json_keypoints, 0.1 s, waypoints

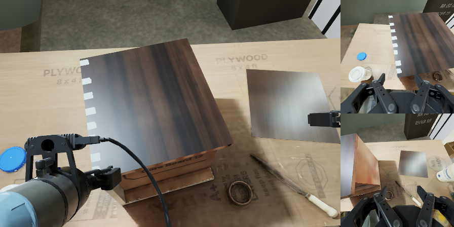R 371 -369 419, 49 0 -87, -2 -100 -1, 88. L 289 177 395, 49 -1 -87, 2 -100 3, 88. Camera 124 16 902, 51 -4 -86, -7 -100 0
{"right": {"points": [312.1, -369.4, 524.0, 372.1, -315.5, 420.0, 369.9, -423.1, 418.7]}, "left": {"points": [229.5, 179.0, 499.0, 290.2, 123.6, 396.4, 287.5, 231.1, 393.1]}}

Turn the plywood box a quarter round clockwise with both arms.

{"left": {"points": [198.4, 135.0, 489.9, 263.2, 76.1, 391.8, 259.2, 183.4, 383.8]}}
